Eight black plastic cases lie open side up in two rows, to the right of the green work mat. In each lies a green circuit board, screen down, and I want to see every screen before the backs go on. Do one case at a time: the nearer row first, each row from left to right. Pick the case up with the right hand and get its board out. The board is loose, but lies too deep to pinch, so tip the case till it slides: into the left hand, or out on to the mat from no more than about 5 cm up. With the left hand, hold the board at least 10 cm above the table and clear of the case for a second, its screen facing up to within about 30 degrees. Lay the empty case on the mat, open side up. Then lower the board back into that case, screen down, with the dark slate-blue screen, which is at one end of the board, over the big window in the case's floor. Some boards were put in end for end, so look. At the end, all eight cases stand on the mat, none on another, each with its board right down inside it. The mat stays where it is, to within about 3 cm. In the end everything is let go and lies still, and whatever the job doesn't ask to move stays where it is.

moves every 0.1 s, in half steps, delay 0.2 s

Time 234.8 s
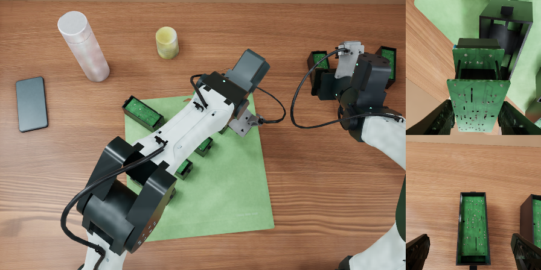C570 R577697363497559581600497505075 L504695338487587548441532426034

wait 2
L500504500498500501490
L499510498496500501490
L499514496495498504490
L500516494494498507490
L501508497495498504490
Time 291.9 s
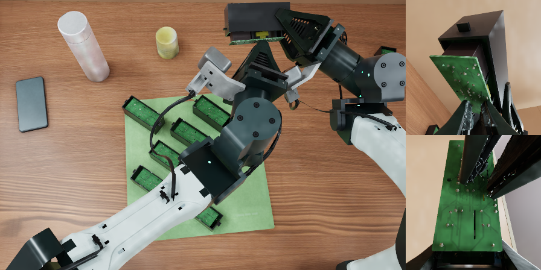C570 R526625344417470546507411455040 L521628333519502598530405496005

R500500500451480528490
R502500499454482526490
R502500499469488519490 L500490496500500500516
R502500499483492511490 L503482490500500500516
R500500500491496505490 L503472490500500500540
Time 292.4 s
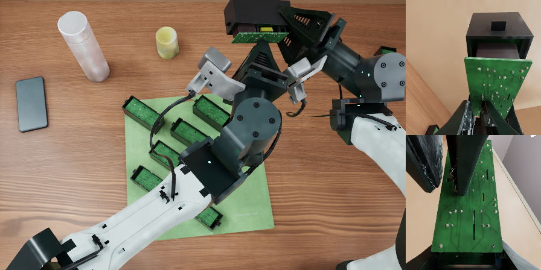C570 R526624344417469547528405487040 L521628333519502598530405496009

R500500500 L503462492501498497540
L503462490503498497530
L503470490503500497512
L500484489
L502486489
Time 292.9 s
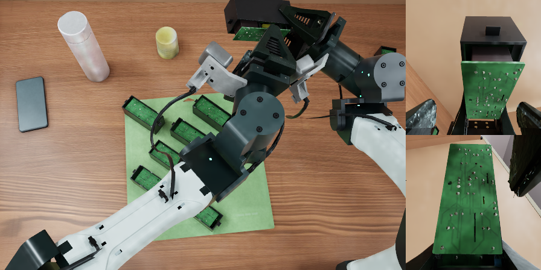C570 R526624344417469547532405494040 L521626333518503598531405497064

L502486489
L502484495
L499484503
L498482507
L499488509
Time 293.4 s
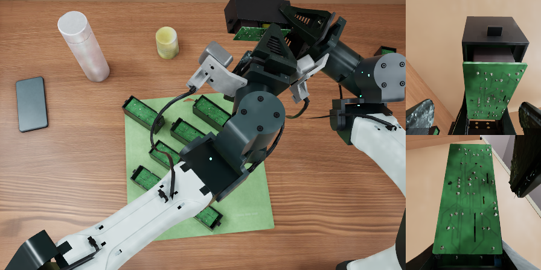C570 R526624344417469547532405494040 L521626333518503598531405497068

L498492516
L497496514
L502502510
L505508507
L505508507
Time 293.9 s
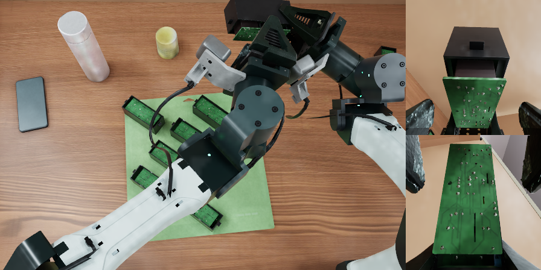C570 R526624344417469546532405494040 L520622334517501599529404496068

L505508507
L505508507
L505508507
L504506505
L503504503
hold
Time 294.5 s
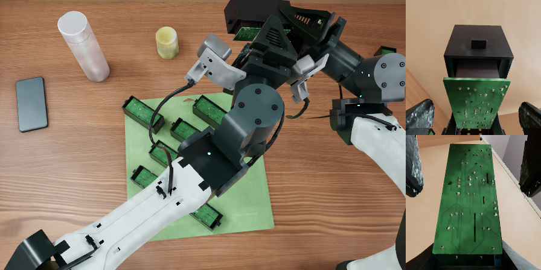C570 R526624344417469546532405494040 L521623335518502598530405496068

hold
hold
hold
L498500501500498500460
L498500501500498500460
L498500501500500500479
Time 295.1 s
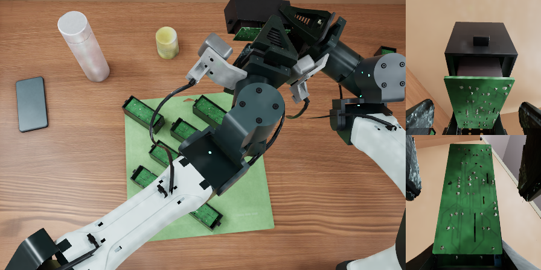C570 R526624344417469546532405494040 L521623335519502598530405496057

L498500501500500500492
L498500501500500500492
L498500501500500500492
L500500494
L501502487
L502504473
L503504463
L500506457
L501506448
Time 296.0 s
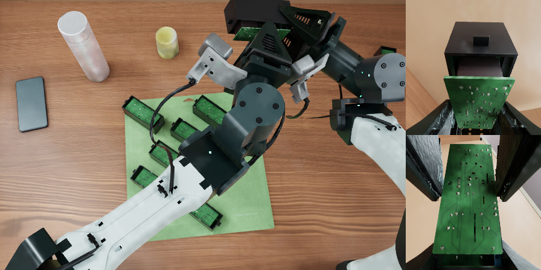C570 R526624344417469546532405494040 L521623335519502598530405496034

L502498439
L502490433
R504506500492504501490 L490462431513506495490
R504512499484504502490 L477436436524512489490
R504518494469506503490 L459418445534514489490
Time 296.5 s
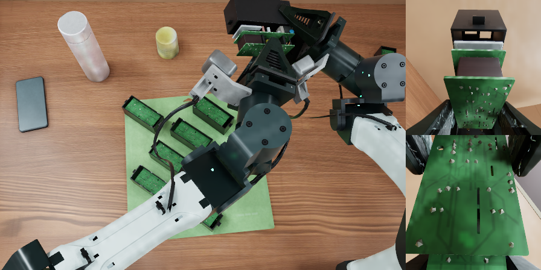C570 R526624344417469546532405493040 L523623327519502598530405496034

R506518487459508505490 L454408447541516490490
R505514479455510507490 L458424452543518500490
R504516477455510507490 L458438463544516509490
R502522478454510507490 L459446467546516514490
R503528480451510506490 L462446463550516517490
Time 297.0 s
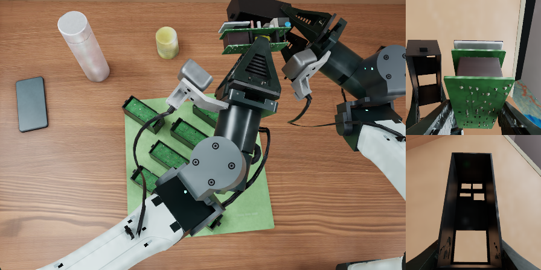C570 R528626345420480557533407513040 L515607319524476594516406471034

R501530480449510507490 L463448461550514519490
R502526482452510508490 L466450457549512522490
R502516482456510509490 L468454457550510523490
R502506482456510509490 L468454457551510525490
R502494482459510510490 L468458457551508527490
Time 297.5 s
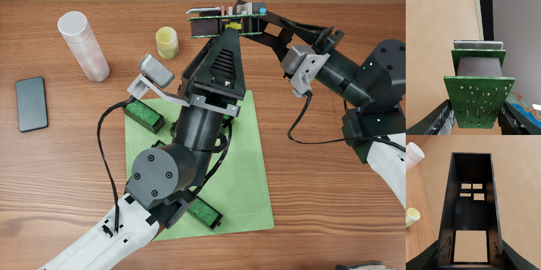C570 R528632344425498566537416540040 L505598317529452583518418446034

R502490482461510511490 L470460456550506528490
R500492483461508511490 L474464454550504528490
R499496481459508510490 L476468454548502529490
R495490483473504508490 L490484463533504524490
R496488484478504509490 L495494472527502526490
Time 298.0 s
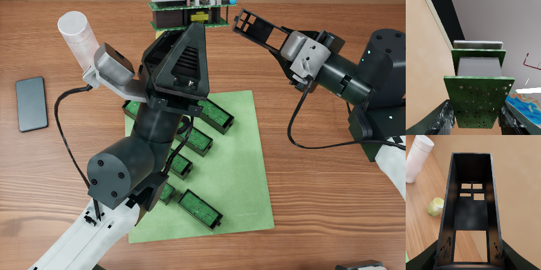C570 R530638343431522569544437564040 L493586312535429562527444421034

R495496483475504508490 L494494472527502524490
R495498483473504508490 L489492476526500522490
R492494486481502507490 L497498482517500517490
R493496488485500506490 L500498483513502512490
R490502487487498505490 L496492480513500510490
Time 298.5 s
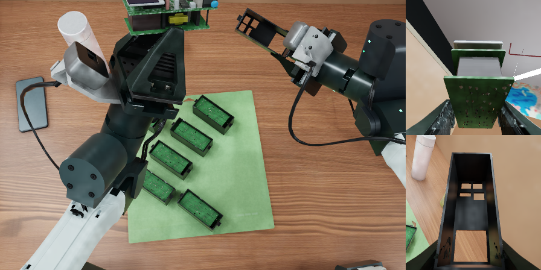C570 R531639342434532568549449571040 L489582309542424549533462413034

R490506487487498505490 L491490482512500508490
R490508487487496505490 L490486480513500506490
R491508488487496505490 L489482476512500504490
R489508489489496504490 L489482478512500504490
R490508491491496504490 L492482479510502503490
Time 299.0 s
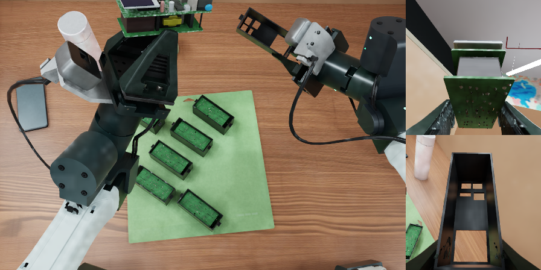C570 R532639341436536568552455573040 L487582308547424545536469412034

R490508491491496504490 L496482478509502501490
R490508491493496503490 L498484479508504499490
R490506491493496505490 L498484479507502497490
R489506489493496505490 L498484479507502497490
R490506491494496502490 L497484482506502498490
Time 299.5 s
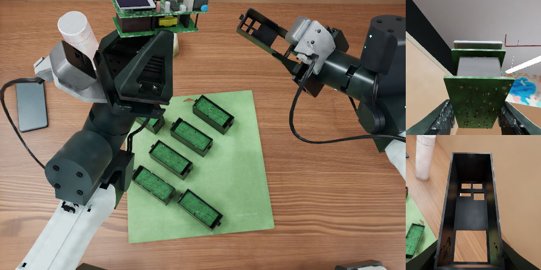C570 R532639341436537567553457573040 L486582308548424544537472411034

R490506491496494501490 L500486483506502498490
R493502494 L499488486
R494500496 L499490486
L500492489
L502496493
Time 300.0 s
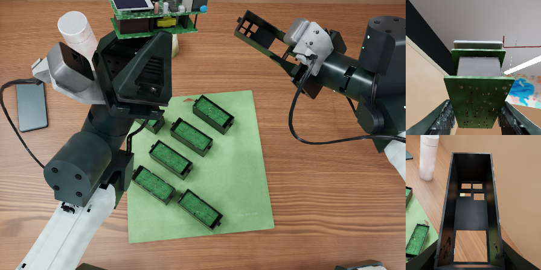C570 R531639340435538566552460575040 L486581307548423543536473411034

hold
hold
hold
R496514480498502501490
R496528461496502500490
R493546438489504500490
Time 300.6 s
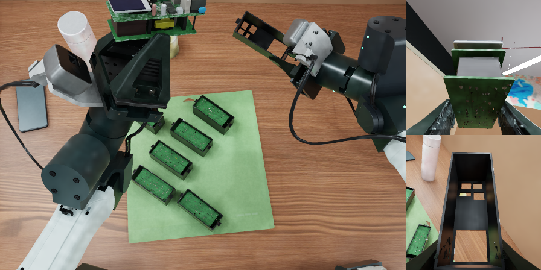C570 R530640340434538565551460576040 L485580306548423542536474410034

R496548429487508501490
R499548425486510501490
R500552427484512502490
R501556431482512503490
R501562431481512501490
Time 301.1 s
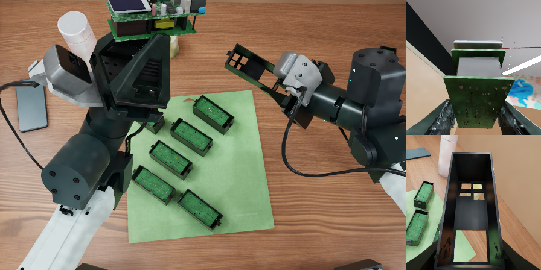C570 R527647327433542561550466579040 L485580306548423542536474410034

R502566433479512502490
R501568431478514500490
R502568433478514500490
R502570435478514500490 L508510514497498503490
R504574438478516500490 L515518527495494504490
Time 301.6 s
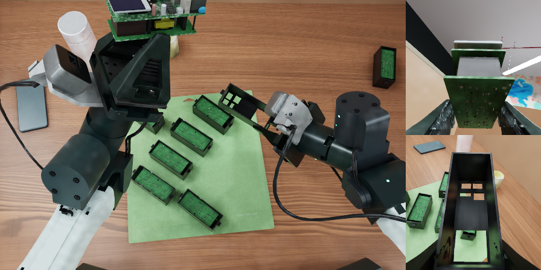C570 R524658312433548557552476582040 L485580306548423542536474410034

R502578439478516500490 L520526540493492505490
R503580441478516500490 L525536548488486509490
R503582447478516500490 L524538546483480511490
R503580454481516501490 L520534541484474513490
R500582461483516500490 L518536534485470517490
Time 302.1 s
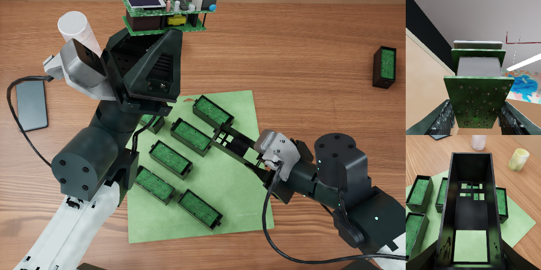C570 R521671298434555551554487583040 L489584311550427547539471413034

R500586468483516500490 L515536527486468520490
R503578475487516499490 L508530516490472519490
R505584485491514499490 L509536512490472523490
R502592495495512498490 L512550515485470527490
R507576497494512496490 L508542510489476521490
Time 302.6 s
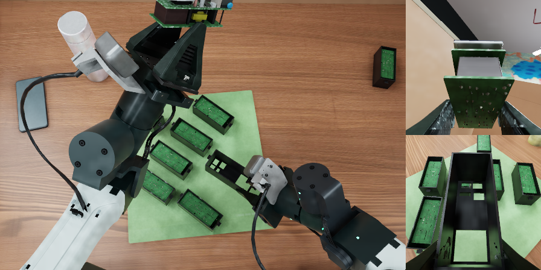C570 R518684289434558548556496583040 L494592318551442563554465424034

R510582498493510492490 L505546507491476527490
R507574506499510496490 L507556508487474533490
R508580503498508494490 L511566506486474540490
R514590497495508491490 L510564503487474544490
R514582497495506493490 L507564502490476545490
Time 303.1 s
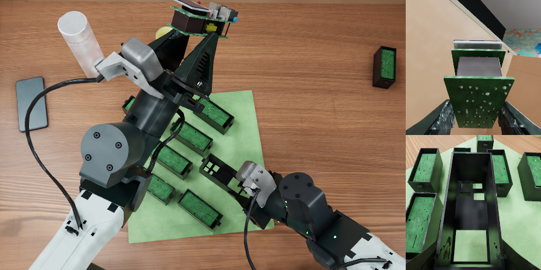C570 R515696290434557549558497581040 L498602320552460575569469435034

R514572499495506493490 L506560498490478547490
R517562493495506493490 L505556496494480550490
R519552493496506495490 L505552496495482549490
R519540493498506494490 L504542494498486550490
R519534493498506494490 L504534494498488550490
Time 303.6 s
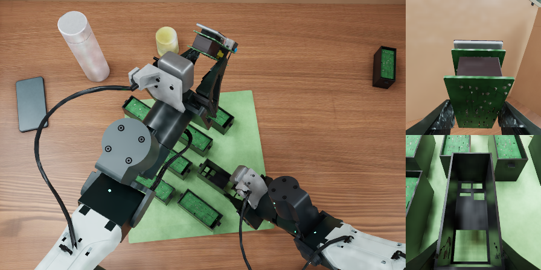C570 R513708291435559549558497581040 L502617320553488584583485446034

R519524493498506494490 L502524493502492549490
R519518493498506494490 L501516491504494548490
R519514495499506496490 L503520490504496548490
R519514495499506496490 L503520490502498551490
R519514495499506496519 L503522492502500551490
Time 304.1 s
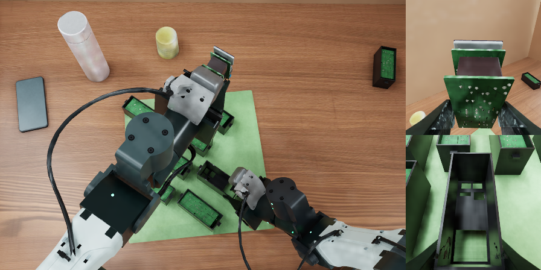C570 R513712291435559548558497581040 L503630319550512586586507449034

R519514495499506496519 L505524496502500551490
R519504495499506498512 L506530498502502551490
R519492493 L504538499499504554490
R520474490 L504540499499506554490
R522462489 L504534499501508553490
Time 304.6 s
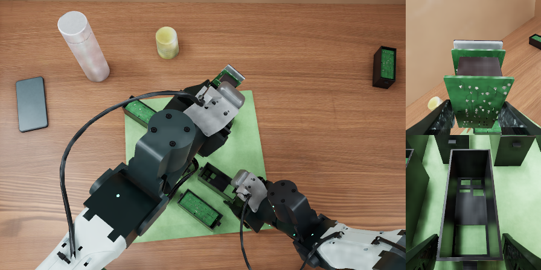C570 R515713290437561548559497581057 L505638316546531583578531446034

R527452487 L506534498501510553490
R530448484 L504534499501510551490
R540440497506502504500 L504536499499512552490
R549436511506500504500 L504536499499512552490
R530446516508496505500 L503520501504510537490
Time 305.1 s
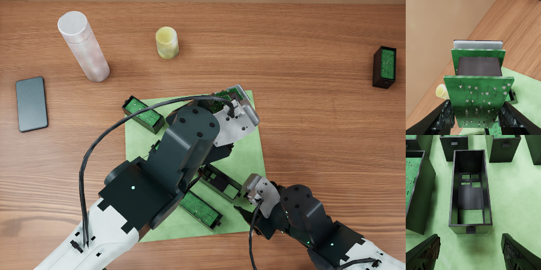C570 R521707286439563548561498580057 L506648313538550578559552438034

R523440532514498508500 L503514501503508531490
R533442541511504506500 L500516500502508532490
R550444547510510505500 L502524499500510534490
R551442555512512504500 L502526499499510537490
R550444558512512504500 L502526499499512537490
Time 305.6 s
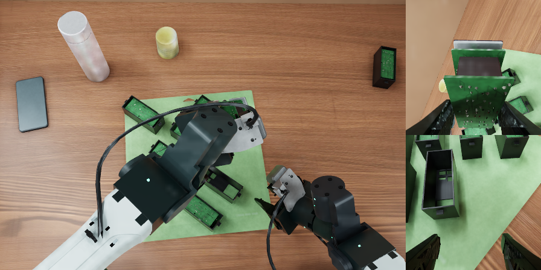C570 R534702290444564553569499573057 L506655312530561574538563432034

R552448557512512504500 L503522501501512536490
R554458556507514502500 L500522500501512536490
R555460558507514502500 L499524498499512537490
R556460560507514502500 L500524500499512535490
R556460562509516501500 L502524499499514535490
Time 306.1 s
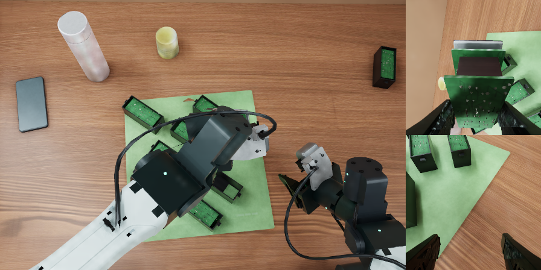C570 R548695301454562564580498560057 L507661310522569569518567428034

R558460566511516500500 L502524499499514535490
R558458567511518500500 L501524497499514537490
R561460569511520500506 L499524498501516536490
R564460570511520500506 L500524500501516536490
R566462571509522501500 L497524499499516537490
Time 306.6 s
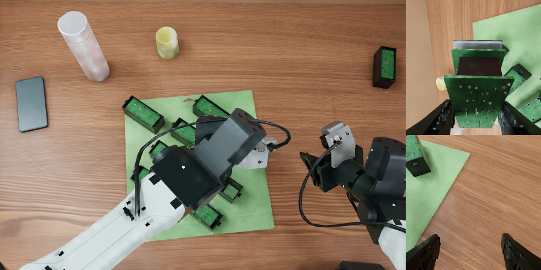C570 R561694312464563569589499546059 L507667309514575565497566425034

R568464570508524499500 L499526498497516537490
R571466571508526499500 L499526498499516535490
R575468572506528500500 L500524500499516535490
R577470571506528500507 L497524499499516535490
R577470571506530500507 L499526498499516537490
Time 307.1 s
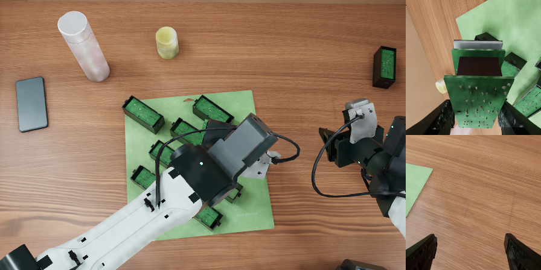C570 R573691324476561575595498532063 L507673307505579561476560424034

R577470571506530498500 L497526497497518537490
R577472571506530498500 L499530496497518537490
R580472572506532498500 L497532497499518535490
R581472571506532500500 L498536494499518535490
R583474571506532500506 L496542489499514530490
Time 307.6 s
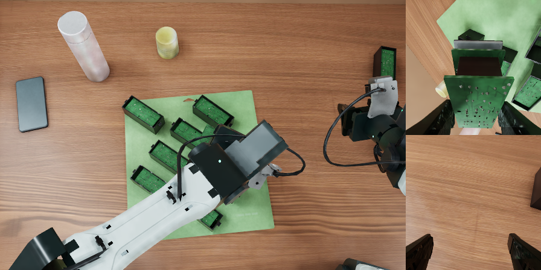C570 R585689336488561578599498517069 L507678306497581558458552426034

R583474571506532498506 L495550483499510524490
R583476569506532498500 L493556477499506520490
R583476571506532498500 L489556472495502521490
R585478570506532498500 L488552468491500521490
R584480568506532498500 L490548468488496520490
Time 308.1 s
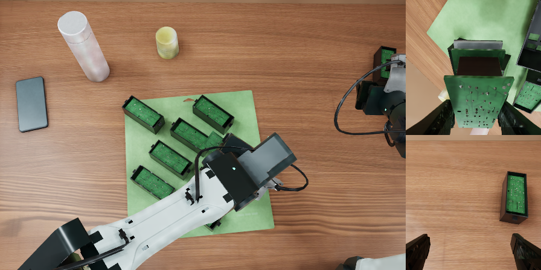C570 R600688350504561579600497497075 L510685303493581558445545430034

R584486566504526499500 L489540472489496517490
R580492561504518499500 L493534477492496514490
R572498552504512499500 L498522484495496510490
R550498534502508499500 L498516488497496508490
R530508521 L499514492498496507490
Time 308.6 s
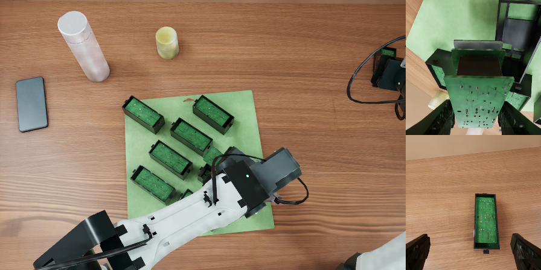C570 R614688363516559579598497482075 L509692298486584552441535427034

R518512512 L499510492498496505490
R516518509 L499510492498498505490
R516518507 L500510494498498505490
R513522501 L500512494498498507490
R512522498 L500512494498498507490
